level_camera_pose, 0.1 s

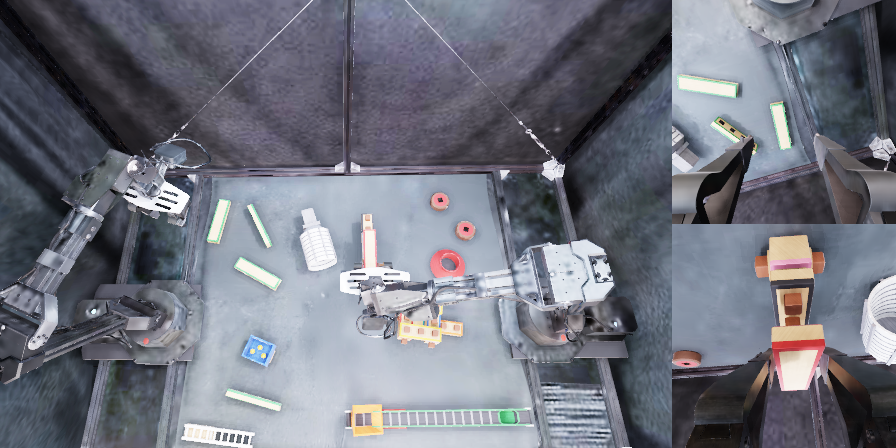R 66 961 302, -2 84 55, -100 -2 0, 31. L -382 820 373, -1 100 0, -94 -1 34, 55. Camera 1056, -2 92 40, 100 2 0
R517740325498584555400498500031 L404705343499600500406499534055

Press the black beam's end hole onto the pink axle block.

R517744325499584555400499500000 L404705343499600499406499534056
